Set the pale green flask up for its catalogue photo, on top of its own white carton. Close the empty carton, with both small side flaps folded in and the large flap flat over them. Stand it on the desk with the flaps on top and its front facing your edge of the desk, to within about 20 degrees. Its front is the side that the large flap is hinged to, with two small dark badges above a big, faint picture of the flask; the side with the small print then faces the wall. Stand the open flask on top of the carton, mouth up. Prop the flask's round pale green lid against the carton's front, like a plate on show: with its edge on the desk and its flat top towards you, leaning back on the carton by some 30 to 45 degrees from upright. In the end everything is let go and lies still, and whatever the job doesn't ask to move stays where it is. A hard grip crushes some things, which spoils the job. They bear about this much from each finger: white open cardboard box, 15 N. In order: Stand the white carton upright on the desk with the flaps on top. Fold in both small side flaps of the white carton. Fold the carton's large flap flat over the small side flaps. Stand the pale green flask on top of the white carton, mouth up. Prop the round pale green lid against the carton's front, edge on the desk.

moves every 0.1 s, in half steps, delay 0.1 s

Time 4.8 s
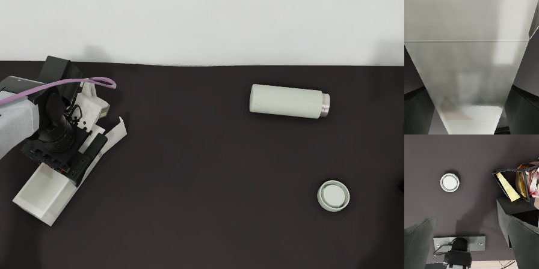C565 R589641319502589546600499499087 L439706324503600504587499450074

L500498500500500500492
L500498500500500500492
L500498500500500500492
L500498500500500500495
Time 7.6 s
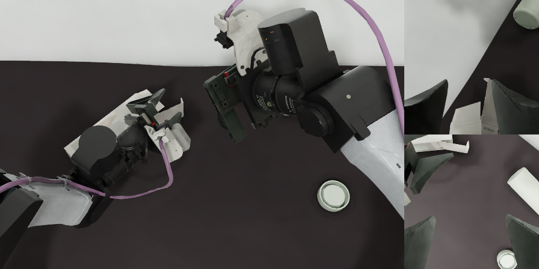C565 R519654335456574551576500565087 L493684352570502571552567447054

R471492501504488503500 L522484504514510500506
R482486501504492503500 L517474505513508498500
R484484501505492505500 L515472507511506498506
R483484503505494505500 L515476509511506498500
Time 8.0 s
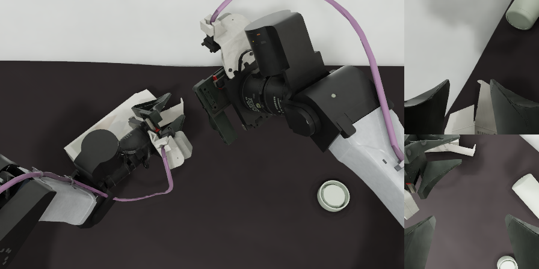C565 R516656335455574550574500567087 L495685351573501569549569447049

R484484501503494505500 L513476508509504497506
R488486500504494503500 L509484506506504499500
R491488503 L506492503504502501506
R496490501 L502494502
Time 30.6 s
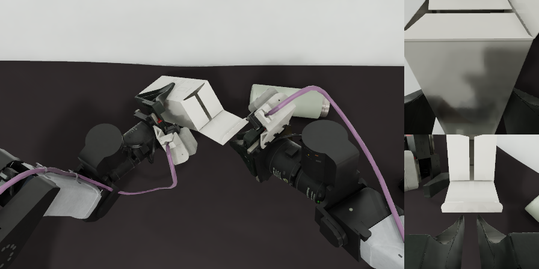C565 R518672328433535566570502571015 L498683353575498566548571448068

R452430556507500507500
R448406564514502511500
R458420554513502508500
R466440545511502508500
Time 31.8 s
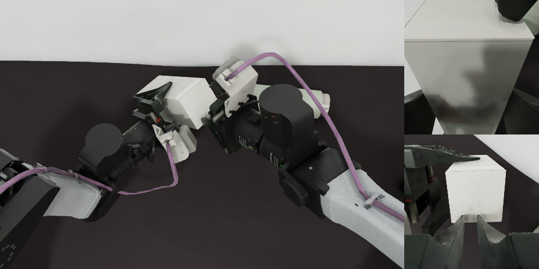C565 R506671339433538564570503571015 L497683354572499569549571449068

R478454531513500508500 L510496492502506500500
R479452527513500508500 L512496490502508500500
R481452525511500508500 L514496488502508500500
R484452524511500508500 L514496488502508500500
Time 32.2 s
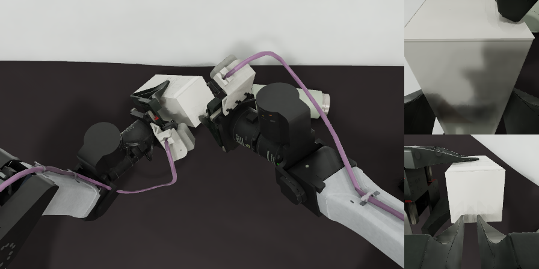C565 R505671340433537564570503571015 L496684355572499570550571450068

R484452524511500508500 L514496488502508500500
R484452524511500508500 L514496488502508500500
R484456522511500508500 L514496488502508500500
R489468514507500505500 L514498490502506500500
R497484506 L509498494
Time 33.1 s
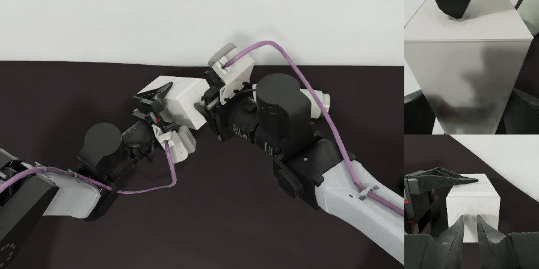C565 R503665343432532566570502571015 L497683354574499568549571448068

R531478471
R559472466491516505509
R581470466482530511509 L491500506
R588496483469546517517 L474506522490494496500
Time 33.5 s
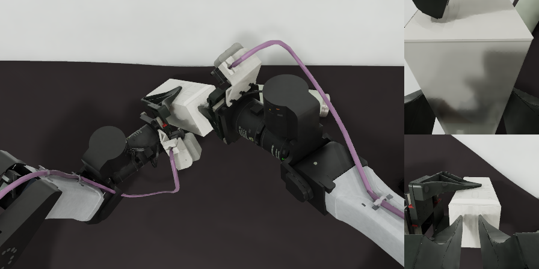C565 R506661339433533567571504570021 L502682350579497562545571446068

R592520506458560519513 L462514532481492495500
R588540518452568520520 L469514529471502491500
R585532523453570522513 L472508530466508486500
R582514531459572523519 L478500531463512481500
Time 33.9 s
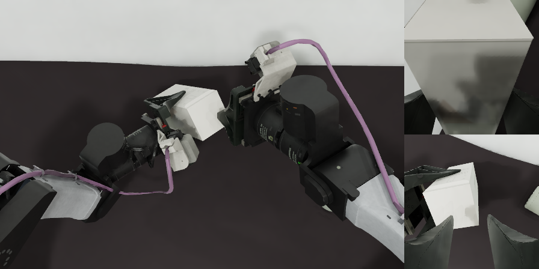C565 R518664339449545574586522546045 L502684348583502556541566437068

R579508536459574525513 L486492532463514479500
R577512534459574525518 L489488530461516479500
R575514534461574526511 L487490528461516479500
R571516535461574524514 L487496528459518481500
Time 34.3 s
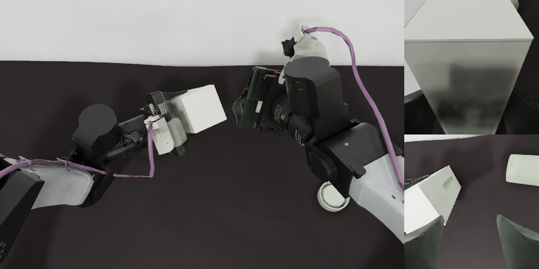C565 R529668343471560574593537506068 L503683349590503543536551422068

R567518534461574524509 L487504528456518482500
R561522535461574524510 L487514528454518484500
R557524536463574524506 L487528526450518485500
R550528537463574524505 L487538526448518487500
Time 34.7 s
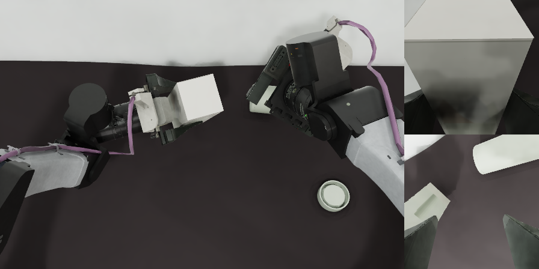C565 R537673348490577564584541464083 L504679348596500528526536410068

R548530537464574522500 L487536528448518487500
R544534538464574522500 L485532530451514487500
R540536539464574520500 L482528531453512490500
R536538539464574522500 L482528531459506493500
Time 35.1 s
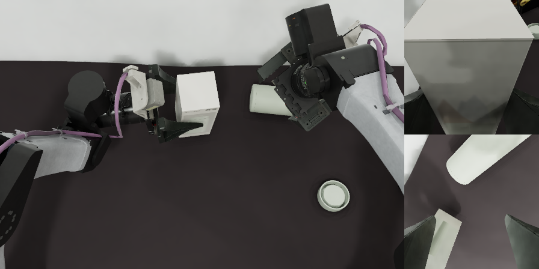C565 R543679353503590544561534428086 L505680348599497512512517402068

R534538538464572522500 L482528533465500494500
R530538536461572524500 L482528535472494497500
R528538535461572524500 L479530541476488500500
R525536533466566522500 L478528545482484501500
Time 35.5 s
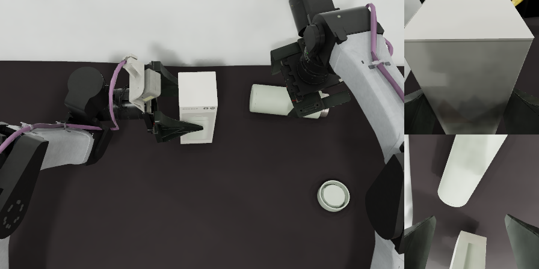C565 R547686359507598520529518406086 L506680346600495503504506400068

R521532528470560519500 L477528549486482500500
R517522521477548516500 L477528551486482500500
R513516517481538513500 L481524541488484500500
R511508506488526510500 L489512529494488501500
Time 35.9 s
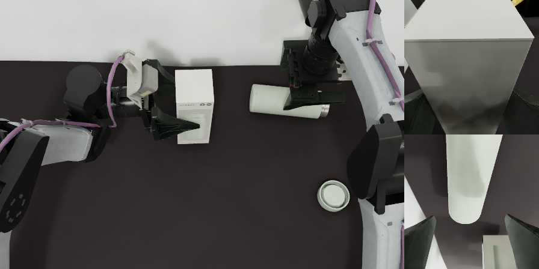C565 R550691365502600503500503400086 L504682349600496505506501400068

R510504500493516507500 L499500516498492500500
R509500494495510503500 L501498508
R512500492496506501500 L499500504
R512500490494504501500
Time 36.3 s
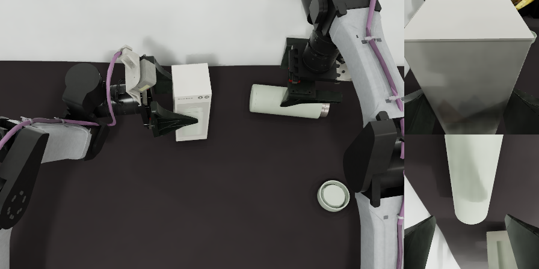C565 R550692366500600501493501400086 L503683351599496510510498401068

R512502490494504501500
R511500494
R509502497
R505502497
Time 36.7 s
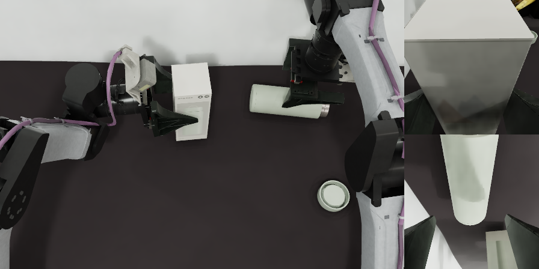C565 R551692365499600499491499400086 L503683352599496510510498401068

hold
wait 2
L500510498
L499516496
L499522496
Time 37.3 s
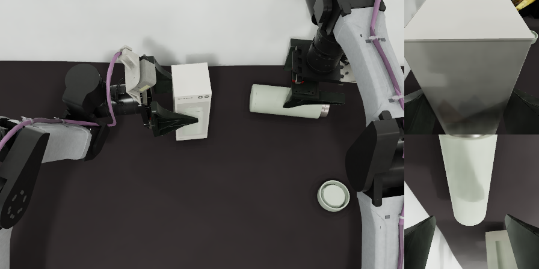C565 R551692365499600499491499400086 L503684352599495510510499401068

L499518494
L499516494
L499514496
L499518494
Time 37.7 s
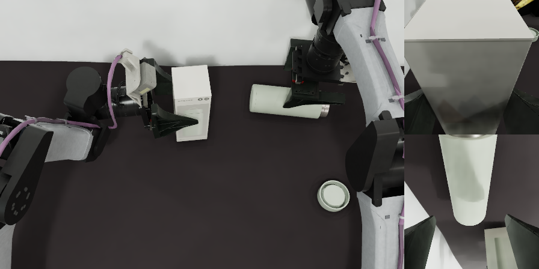C565 R551692365499600499491499400086 L503685352599495510510500401068

L499518496
L499518494
L499518496
L499514494
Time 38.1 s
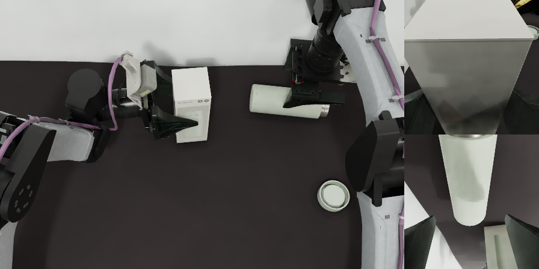C565 R551692365499600499491499400086 L503687352599495510510500401068

L499510494
L499506494
L499506494
L499506494
L499504494
L499506494
L499506496
L499506496
L499506496
L499506496
L499504496
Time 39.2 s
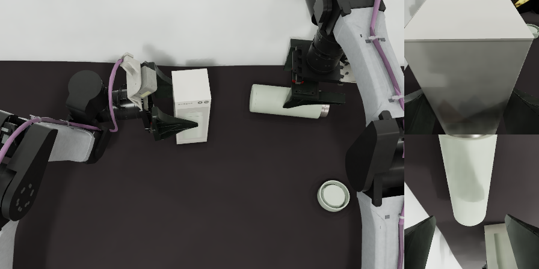C565 R551692365499600499491499400086 L503688352599495510510499401068

hold
hold
L500502498500500500520
L500502500498500500520
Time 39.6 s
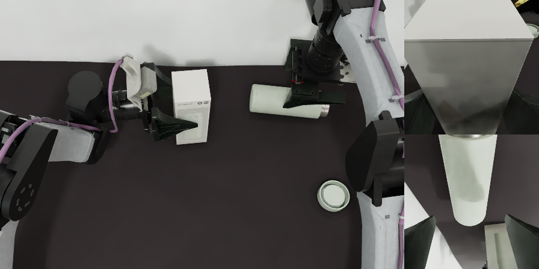C565 R551692365499600499491499400086 L503689351599495510510499401071

L500500500500500500513
hold
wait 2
R511520498 L470494499499500504500
R521540496500502500500 L442492496498500510500
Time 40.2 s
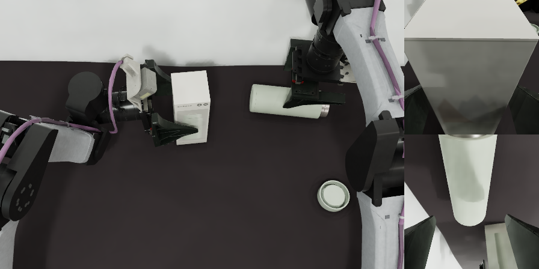C565 R551693365499600498491498400086 L503689351599496511511498401087

R521534496 L438486495503500509500
R514520498506500501500 L434452493517502507500
R503516509512498502500 L434442484519504509500
R497508506512496502500 L444448484519506509500
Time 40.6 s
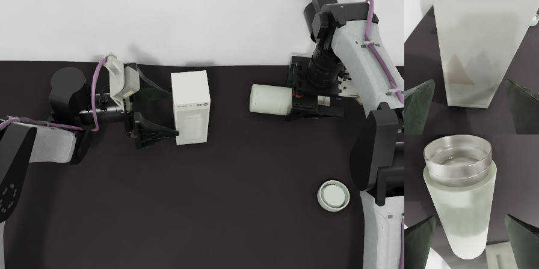C565 R554706364500600493488493401086 L492693350599504513513489401087

R497500506510498502500 L454434472530504515500
R496492511512498502500 L467430458531504522500
R496490513512498502500 L473416457541504521500
R496484510510498502500 L481422482548504515500
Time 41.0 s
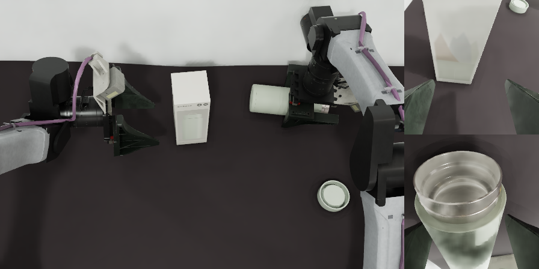C565 R554712364500600494489494401086 L484688343598515511513485402087

R497480508508498501500 L481442491542500514500
R497478506508498501500 L484460489532498514500
R497478508508498501500 L484456489528498513500
R497478506508498501500 L485454491527498511500
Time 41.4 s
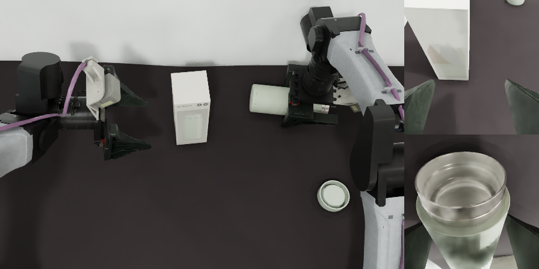C565 R554713364499600495489495401086 L482682339597522512513498401087

R497478506508498501500 L487458494525498510500
R497478506506498501500 L489462496521498510500
R497478506506498501500 L490462496521500508500
R497480506506498501500 L492458499521500506500
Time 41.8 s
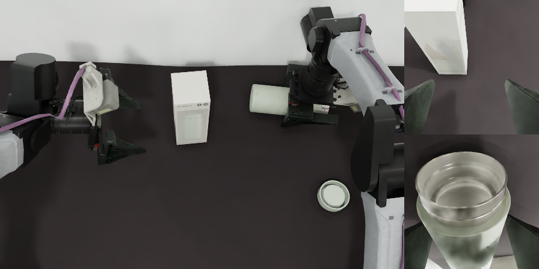C565 R554712364499600496489496401086 L480680336595527514513502401087

R497482506 L492456499521500506500
R497490504 L494456501519500505500
L497458506518500503500
L500462510516500501500
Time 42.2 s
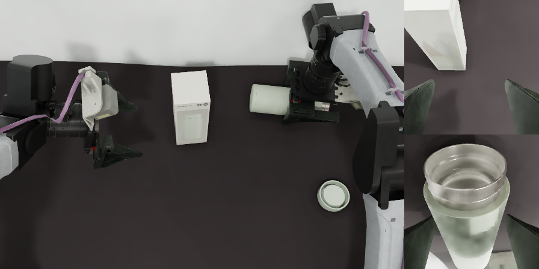C565 R554710365499600498489498401086 L478679334594530514513505401087

L500460510516500499500
L503460509514502498500
L503460509514502498500
L503464509513502498500
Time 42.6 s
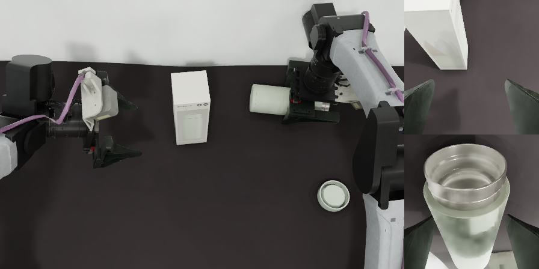C565 R554710365499600498489498401086 L478678335594531515514507401087

L503474507511500498500
L502488502
hold
hold
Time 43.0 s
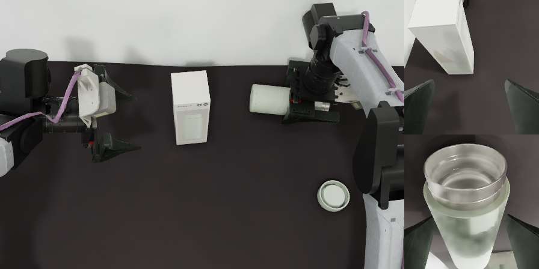C565 R554710365499600498489498401086 L478674336594529517513513402087

hold
R500500502500500500460
R500500502500500500460
R500502502500500500460 L500504498
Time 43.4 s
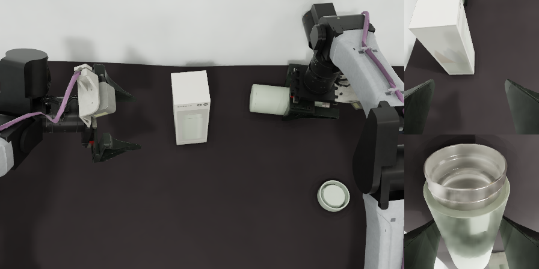C565 R554710365499600498489498401064 L478674336594529517514514402087

R502502502500500498460 L500504498
R502502502500500498460 L500504498
R502502502500500498460 L500504498
R502474502 L500504498
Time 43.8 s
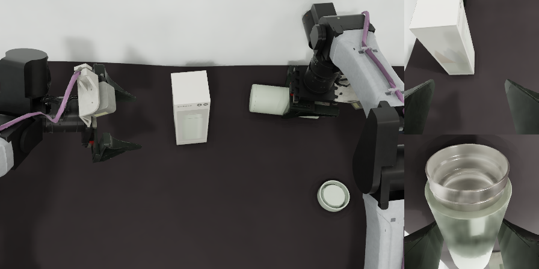C565 R554710365499600498489498401060 L478674336594529517514513402087

R502446502 L500504498
R496410501511490494490 L500504498
R492390501522480488490 L500504498
R485392491534466482490 L500504498
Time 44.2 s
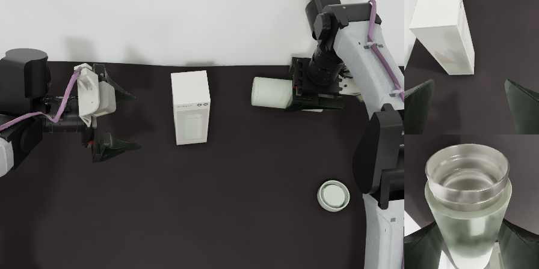C565 R554703365500600499491499400060 L478674336594529517514513402087

R475380490547454478490 L498504498
R473390479551448474490 L498504498
R480414466544448469490 L500504498
R486436463538450466490 L500504498
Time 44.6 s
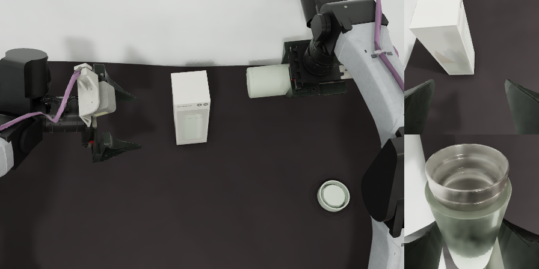C565 R549685366506596526513525404060 L478673336594529517514513402087

R490444464537450464490 L498504498
R490442466539450462490
R490436466541450463490 L500504498
R488434465543450463490 L500504498
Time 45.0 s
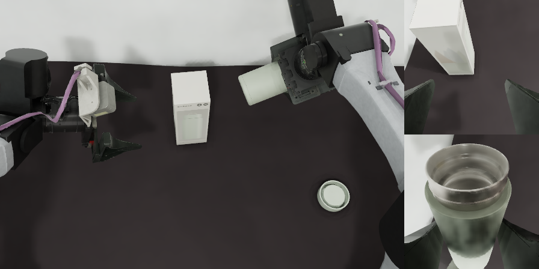C565 R545676364509586551541543420060 L478674336594529517514513402087

R486436465543450463490
R482440464541450461490
R478444466539452460490
R471444467539452460490
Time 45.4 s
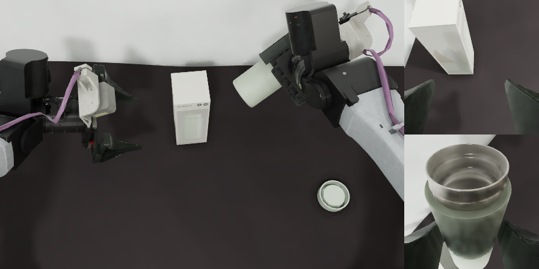C565 R539664361504567574566554448060 L478674336594529517514513402087

R467446468541452461490
R461444467541452461490
R457446468541452461490
R451446469541450463490
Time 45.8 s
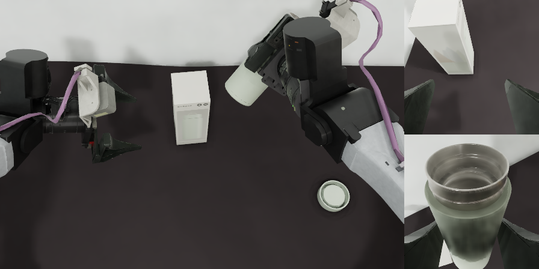C565 R532654359492546588584552481060 L478674336594529517514513402087

R447448468543450463490
R441448465543448463490
R437448465543446463490
R429452467543446463490
